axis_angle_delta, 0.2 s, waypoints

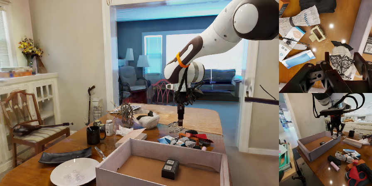R 455 -378 198, -2 1 -100, -28 96 1, 46. Camera 197 548 539, 47 -86 -19, -88 -48 -1

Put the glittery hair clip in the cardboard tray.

position: -0.4 0.9 0.1; rotation: -0.23 -0.83 -0.51 1.1; gripper: 0.6
